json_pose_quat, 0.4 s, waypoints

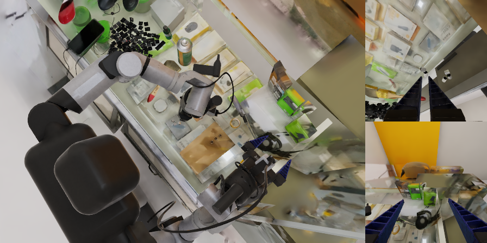R 538 -227 286, 96 13 -24, 13 -99 1, 103. L 388 109 24, -13 14 -98, -74 -67 0, 17. Camera 213 -160 1379, 11 16 -98, 83 -56 0
{"right": {"position": [0.538, -0.227, 0.286], "rotation": [0.036, -0.785, -0.057, -0.616], "gripper": 0.103}, "left": {"position": [0.388, 0.109, 0.024], "rotation": [0.037, -0.910, 0.404, 0.087], "gripper": 0.017}}

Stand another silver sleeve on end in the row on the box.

{"left": {"position": [0.388, 0.110, 0.014], "gripper": 0.016}}
